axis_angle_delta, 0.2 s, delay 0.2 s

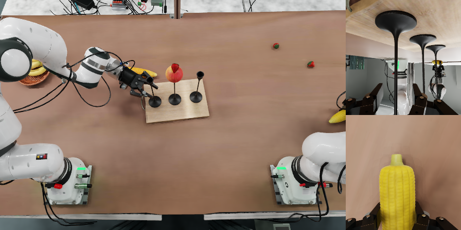R 286 -858 23, 1 -2 -100, -91 -42 0, 53. L 368 127 132, -45 -85 -27, 88 -47 1, 51. Camera -102 16 1030, 36 2 -93, 0 -100 -2

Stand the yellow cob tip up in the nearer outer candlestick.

right position: 0.0 1.2 6.9; rotation: 0.89 0.45 -0.08 5.0; gripper: 1.2
left position: 1.4 2.9 1.1; rotation: 0.32 0.80 0.50 0.4; gripper: 5.0
